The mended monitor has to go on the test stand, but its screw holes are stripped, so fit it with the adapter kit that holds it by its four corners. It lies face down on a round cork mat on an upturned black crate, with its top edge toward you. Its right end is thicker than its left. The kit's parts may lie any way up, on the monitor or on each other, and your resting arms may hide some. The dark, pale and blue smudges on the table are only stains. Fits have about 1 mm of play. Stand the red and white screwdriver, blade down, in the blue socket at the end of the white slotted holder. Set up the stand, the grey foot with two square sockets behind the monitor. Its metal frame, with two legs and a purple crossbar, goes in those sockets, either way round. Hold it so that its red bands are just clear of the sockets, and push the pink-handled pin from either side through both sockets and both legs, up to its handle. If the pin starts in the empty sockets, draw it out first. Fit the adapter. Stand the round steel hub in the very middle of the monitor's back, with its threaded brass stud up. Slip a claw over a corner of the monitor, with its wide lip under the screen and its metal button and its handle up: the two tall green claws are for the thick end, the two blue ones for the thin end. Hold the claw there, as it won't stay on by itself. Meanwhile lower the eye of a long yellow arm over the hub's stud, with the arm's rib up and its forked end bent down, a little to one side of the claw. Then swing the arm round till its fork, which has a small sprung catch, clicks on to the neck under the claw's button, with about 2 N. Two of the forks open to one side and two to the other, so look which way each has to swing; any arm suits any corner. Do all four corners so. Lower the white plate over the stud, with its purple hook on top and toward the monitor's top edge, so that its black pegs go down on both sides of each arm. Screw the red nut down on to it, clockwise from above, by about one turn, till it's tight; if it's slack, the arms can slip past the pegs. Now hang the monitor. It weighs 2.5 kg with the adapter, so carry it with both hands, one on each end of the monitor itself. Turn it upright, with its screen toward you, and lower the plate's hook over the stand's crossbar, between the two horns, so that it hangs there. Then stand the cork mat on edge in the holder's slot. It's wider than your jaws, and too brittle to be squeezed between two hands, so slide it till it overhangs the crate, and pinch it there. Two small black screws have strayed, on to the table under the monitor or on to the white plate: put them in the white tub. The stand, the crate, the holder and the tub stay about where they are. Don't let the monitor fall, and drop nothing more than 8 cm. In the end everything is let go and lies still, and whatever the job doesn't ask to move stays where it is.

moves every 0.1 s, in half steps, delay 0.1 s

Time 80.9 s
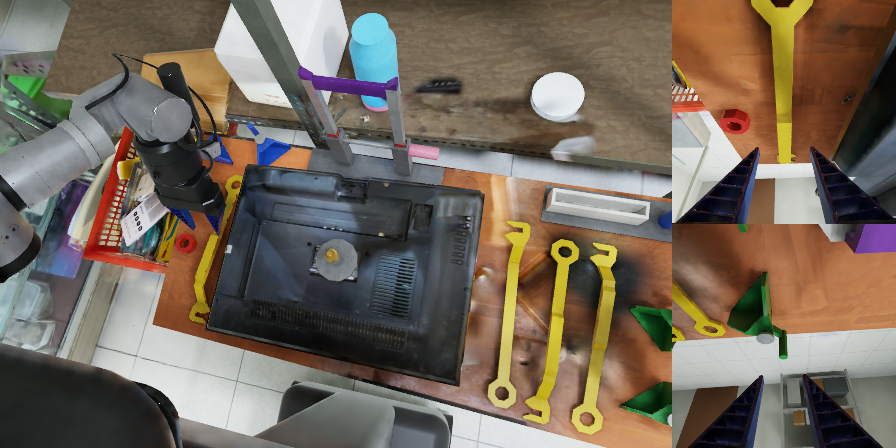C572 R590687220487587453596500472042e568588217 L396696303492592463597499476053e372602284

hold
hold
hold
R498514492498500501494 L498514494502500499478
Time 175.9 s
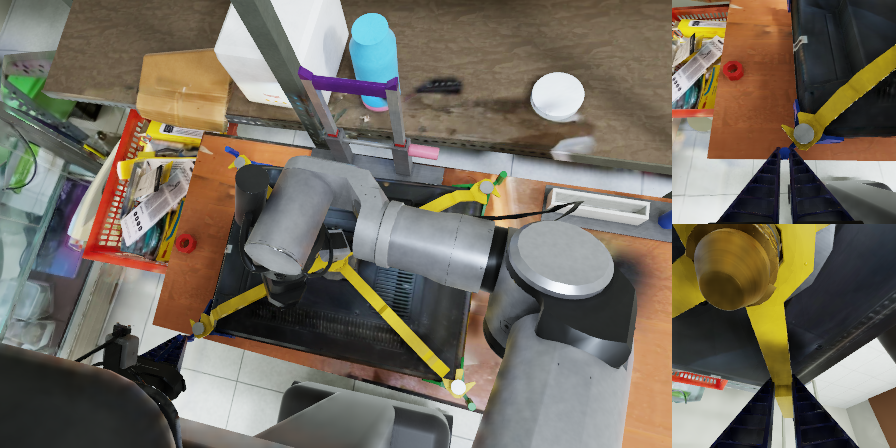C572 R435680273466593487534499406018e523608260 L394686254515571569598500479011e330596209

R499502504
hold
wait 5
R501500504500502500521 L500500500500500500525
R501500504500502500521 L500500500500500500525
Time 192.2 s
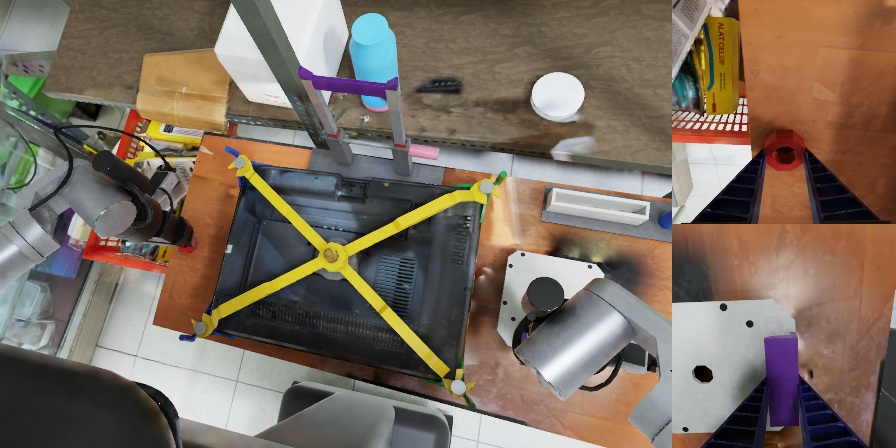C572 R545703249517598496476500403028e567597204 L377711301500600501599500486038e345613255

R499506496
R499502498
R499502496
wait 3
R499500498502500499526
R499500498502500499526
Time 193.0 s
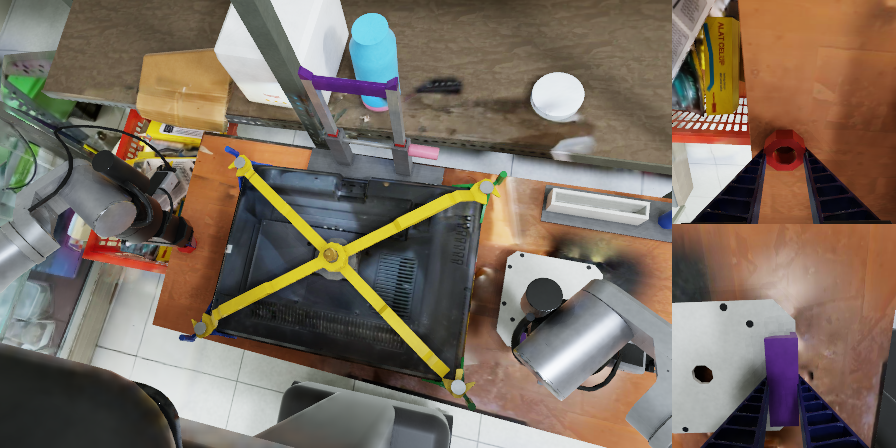C572 R544704249517598496476500403030e566598204 L377711301500600501599500486038e345613255

R499500498500500500521
hold
hold
hold
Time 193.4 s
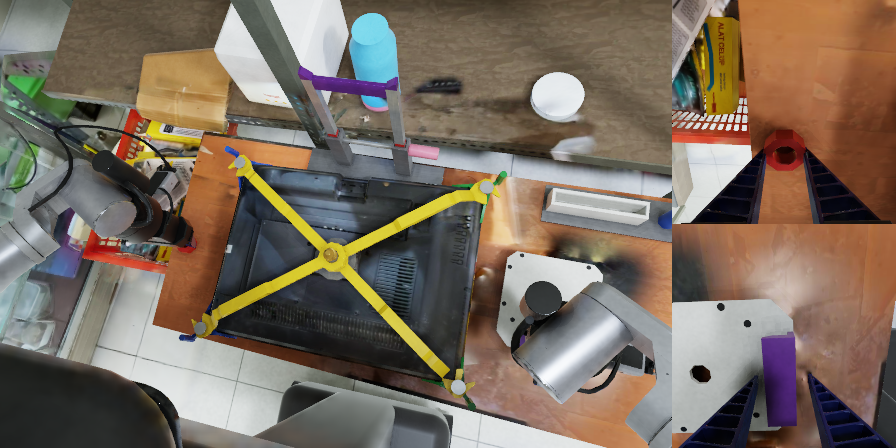C572 R544704248517598496476501403052e567597204 L377711301500600501599500486038e345613255

hold
R501500502502500508500
R498500501503500518500
R504500499506500525500
R504500501507502529500
R509500501507502529500
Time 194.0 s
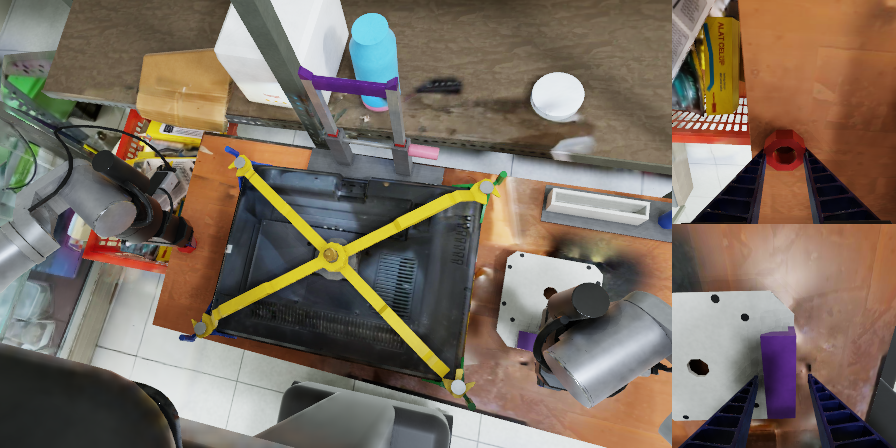C572 R543704249501600500478500403052e568593201 L377711301500600501599500486038e345613255

R505500503509502529500
R509500501508504527500
R506502500506502527500
R509502501507502529500
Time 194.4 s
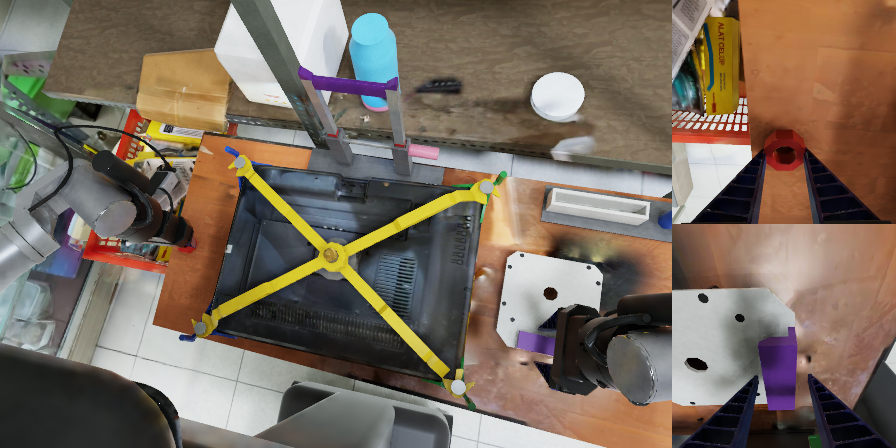C572 R542704249478597505478500403052e569590198 L377711301500600501599500486038e345613255

R507502502507504529500
R508502500507504529500
R504500501507502529500
R507502502507504529500
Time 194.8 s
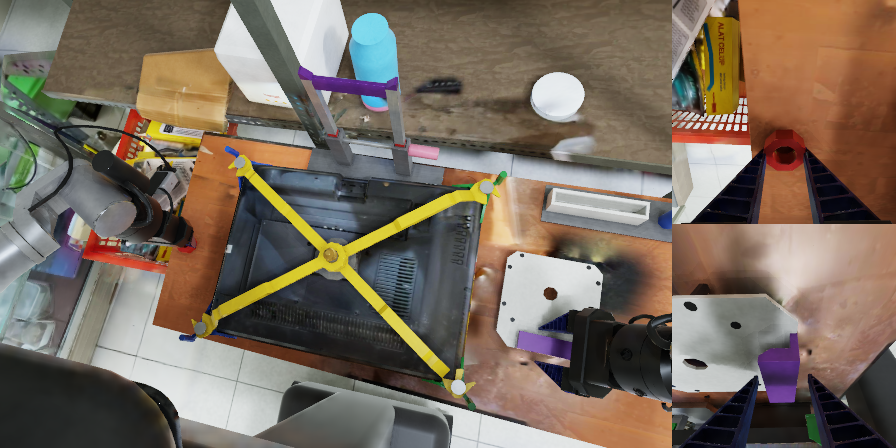C572 R542703249456589511478501402052e567596196 L377711301500600501599500486038e345613255

R506500505507504529500
R506500506505502524500
R506500506504502520500
R504500505504502511500
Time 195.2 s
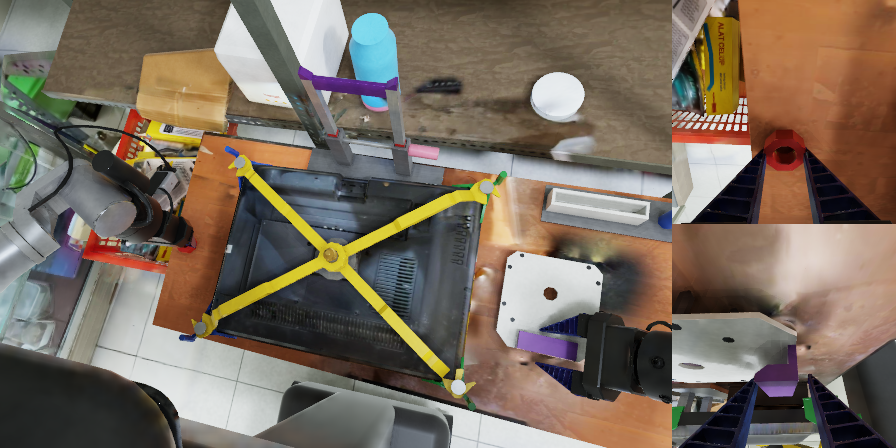C572 R542703249440578514478500402052e563605198 L377711301500600501599500486038e345613255

R506502505
R502498506
R499498504
hold
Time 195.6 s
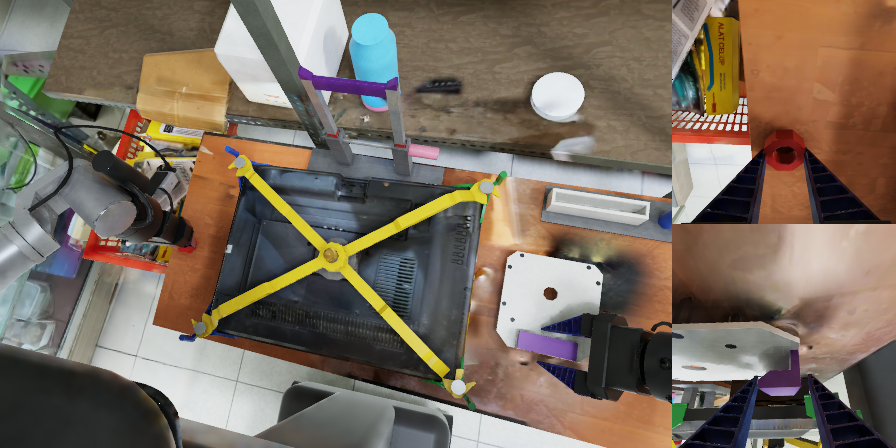C572 R543704249437576515477501403052e562608201 L377711301500600501599500486038e345613255

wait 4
R500500500500500500460
R500500500500500500460
R500500500500500500462
R500500500500500500473
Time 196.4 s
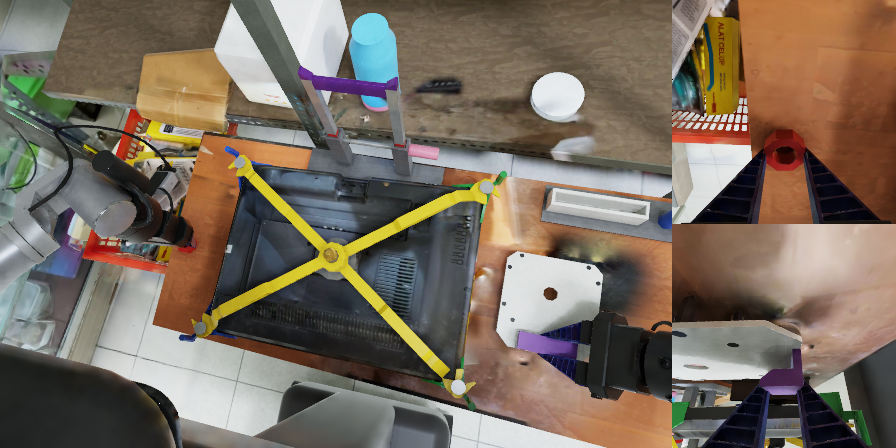C572 R543704249437576516477501403028e562608200 L377711301500600501599500486038e345613255

R500500500500500500473
R500500500500500500473
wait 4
R500472500
R500444500
R492422502499500498490
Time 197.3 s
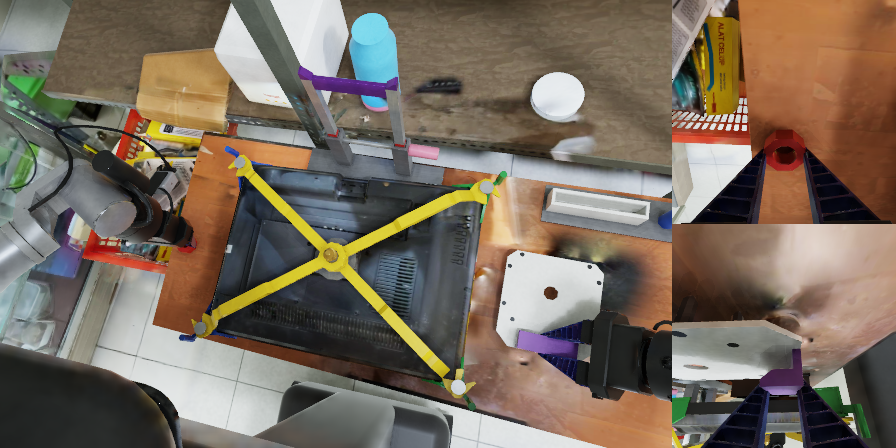C572 R543700249437576516477501403028e563605199 L377711301500600501599500486038e345613255

R480412504499498496490
R469404508501494496490
R461402510500494494490
R447408512498494494490
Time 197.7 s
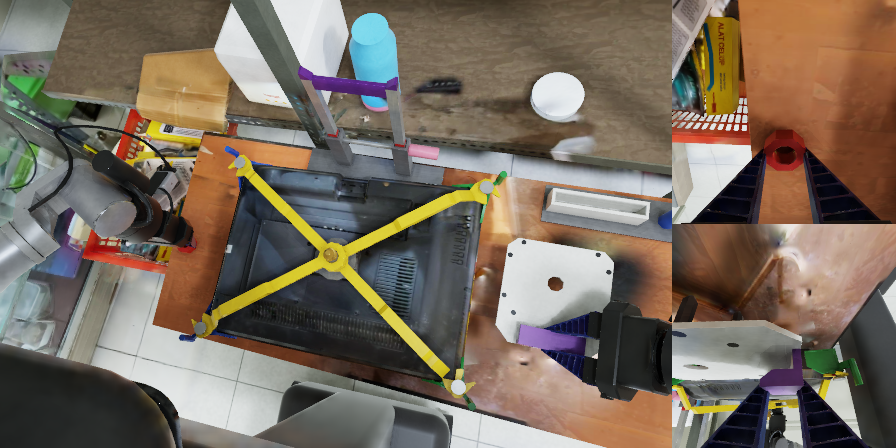C572 R539681251440579515477501403028e568588193 L377711301500600501599500486038e345613255

R437416511497492497490
R433440506496492499490
R434462504496492501490
R437470505496492501490
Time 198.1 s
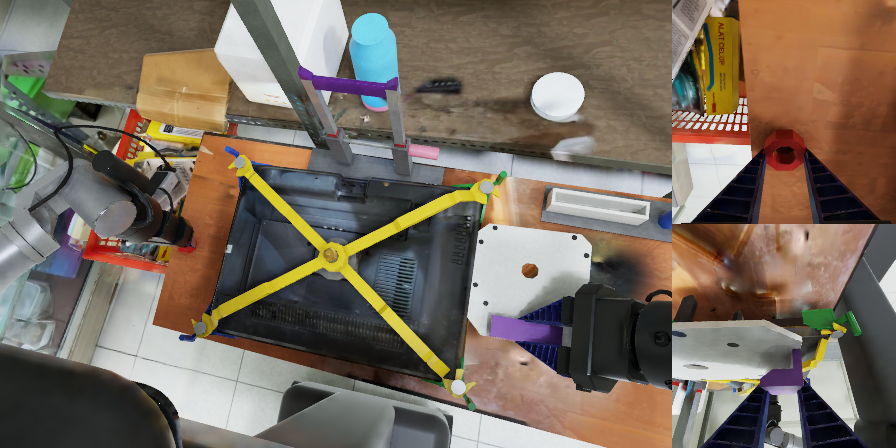C572 R527666254441580510481498402028e570573194 L377711301500600501599500486038e345613255

R435476506496492501490
R431482507496490501490
R428486506495492504490
R429486507495492506490
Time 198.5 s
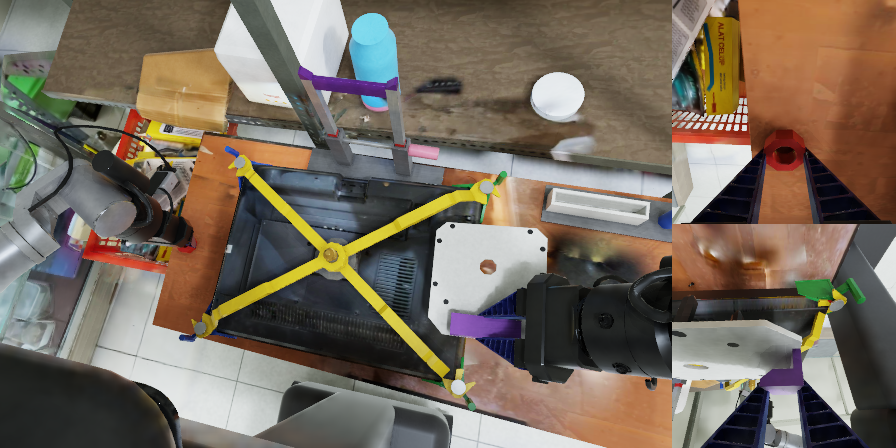C572 R513662255440580504486494401028e571574197 L377711301500600501599500486038e345613255

R428488506497492503490
R429486507497492503490
R427488508499494504490
R428490512
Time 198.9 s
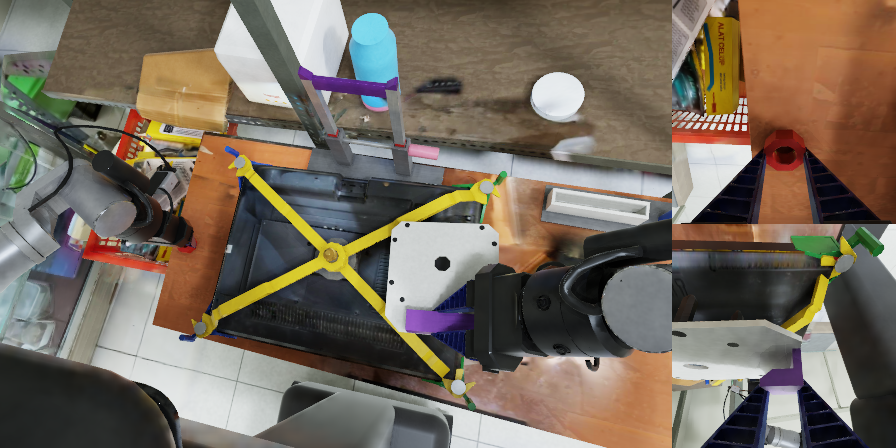C572 R498659257438578499490491401028e570581202 L377711301500600501599500486038e345613255

R430490511503500501490
R429492514505500503490
R428494512505502503490
R428492512507502502490
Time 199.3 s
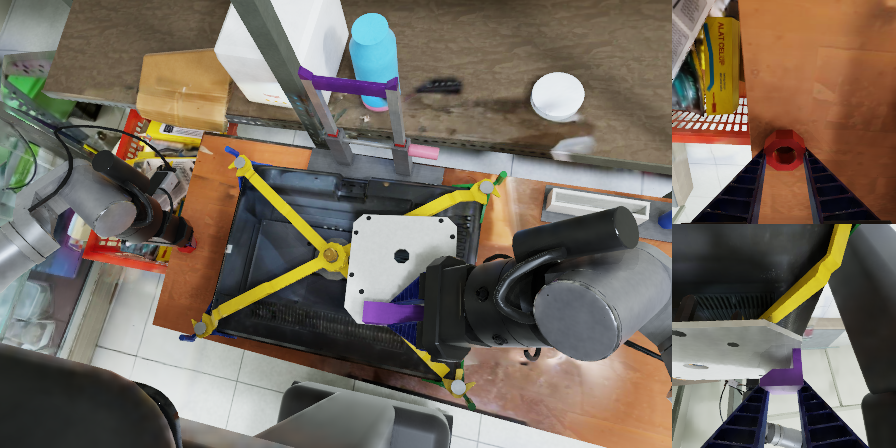C572 R484658260437578501489492401028e569589208 L377711301500600501599500486038e345613255

R428492512507502502490
R428494512505502503490e480550531
R428494512505502503490e475554533
R433498506506504500490
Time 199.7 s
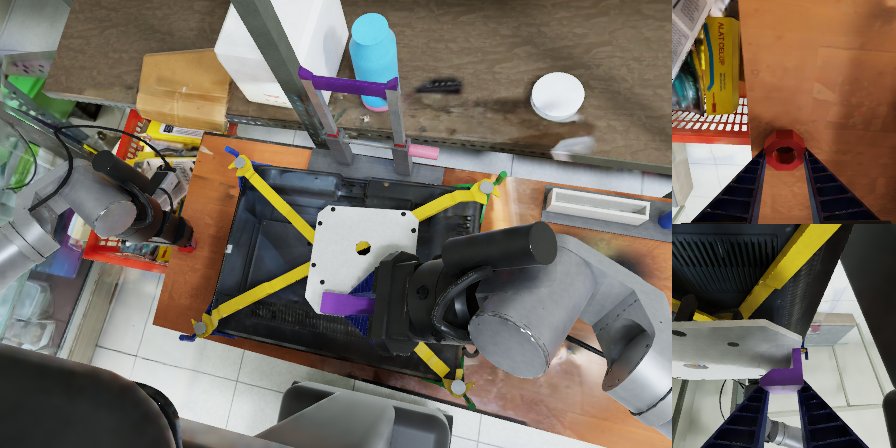C572 R470657263437577506486496401028e566597214 L377711301500600501599500486038e345613255

R443502499506506498490
R452504494504504499490
R461504495502504499490
R472502496
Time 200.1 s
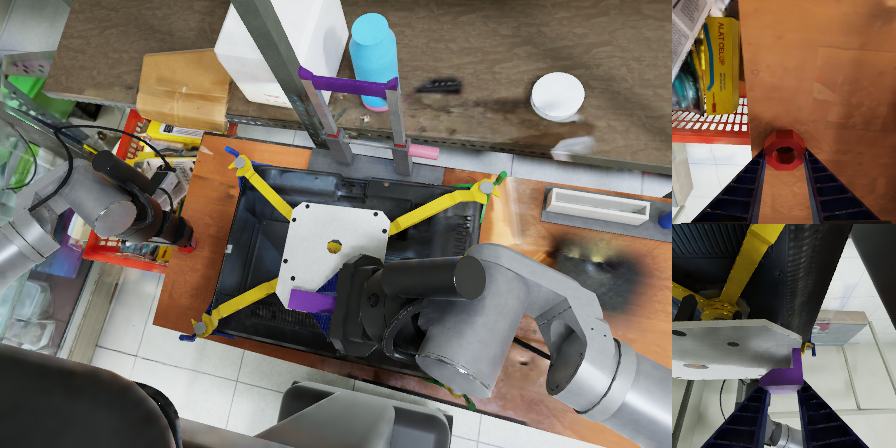C572 R459658264438578511482500402028e561605219 L377711301500600501599500486038e345613255

R484508497502500499490
R494514500
R495516497
R497516499
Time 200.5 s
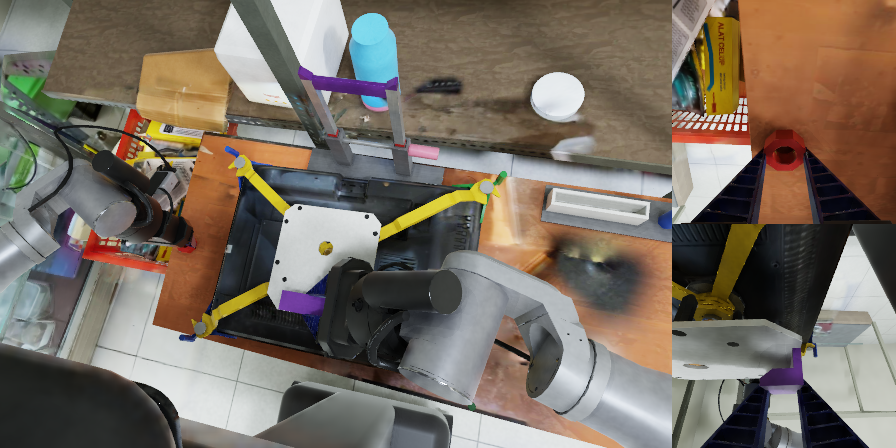C572 R456659263439578512481501402028e559609220 L377711301500600501599500486038e345613255

R497514499
R497512499500502500490
R496512499
R495510497
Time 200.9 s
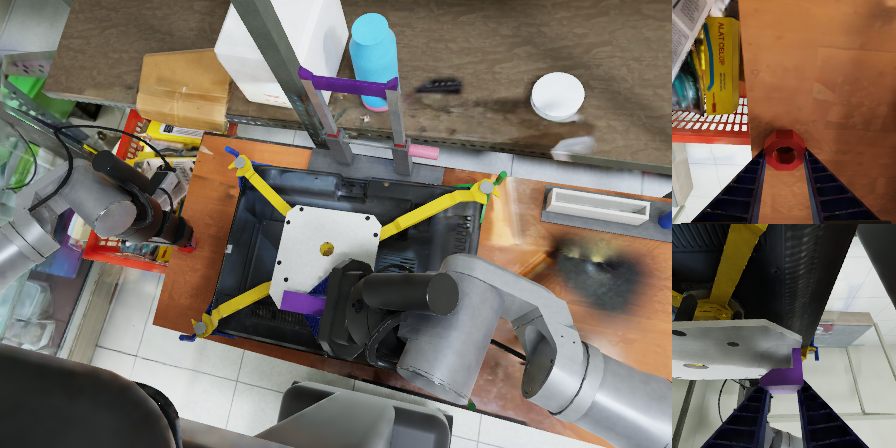C572 R456662263439578513480501402028e558610219 L377711301500600501599500486038e345613255

R497506499
hold
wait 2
R498510501
R498516501
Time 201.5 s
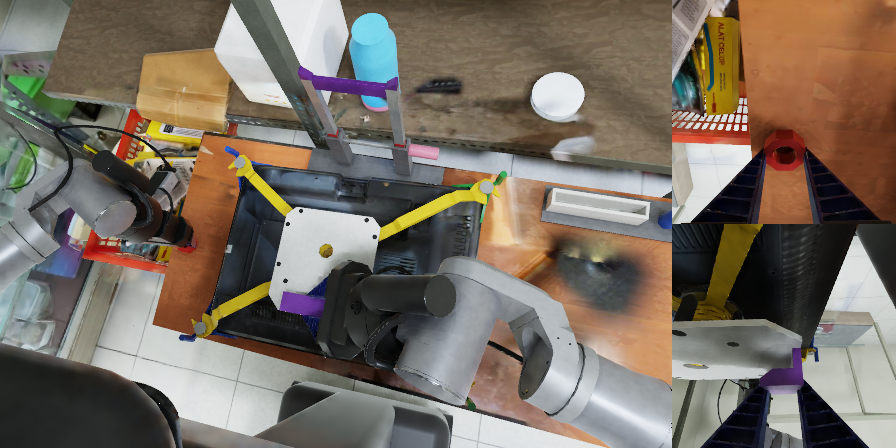C572 R455663263439578513480501402028e558611219 L377711301500600501599500486038e345613255

R499520498
R499522498
R500518500
R502512499
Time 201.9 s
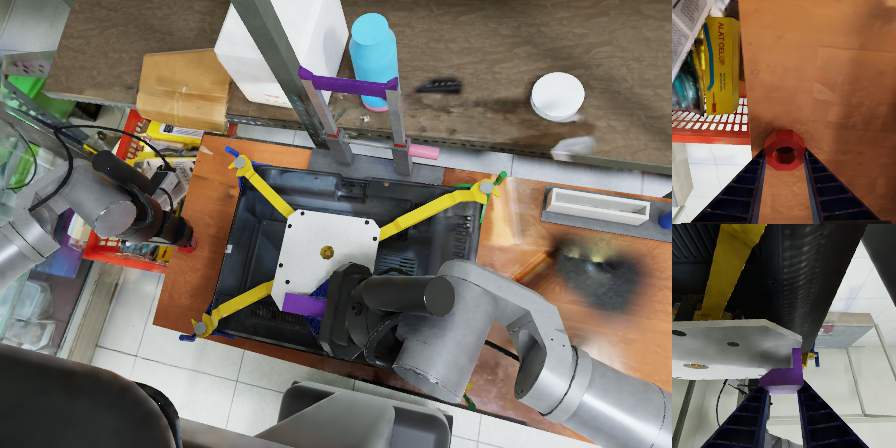C572 R455667263439578513480501402028e557612218 L377711301500600501599500486038e345613255

R501506502
R501506502
R498504501
R496502501
